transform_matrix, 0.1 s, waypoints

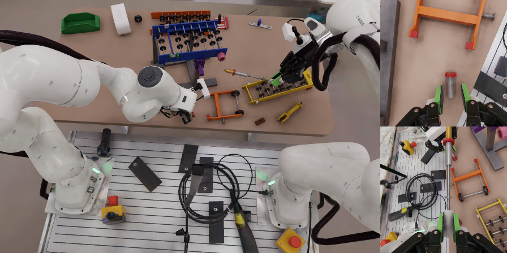R 269 -288 229, -25 59 -77, 94 -4 -34, 14. L 217 4 41, 15 -29 -95, -88 -47 0, 30. Camera -258 -27 1010, 40 1 -92, 6 -100 1
right matrix: 0.231 0.941 -0.248 0.269 0.804 -0.040 0.594 -0.288 0.549 -0.337 -0.765 0.229; gripper: 0.014
left matrix: 0.444 -0.883 0.148 0.217 -0.835 -0.468 -0.288 0.004 0.324 0.004 -0.946 0.041; gripper: 0.030

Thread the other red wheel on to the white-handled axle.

right matrix: 0.229 0.941 -0.249 0.270 0.804 -0.039 0.594 -0.288 0.549 -0.336 -0.765 0.228; gripper: 0.000
left matrix: 0.449 -0.879 0.159 0.217 -0.830 -0.476 -0.291 -0.001 0.331 -0.001 -0.944 0.028
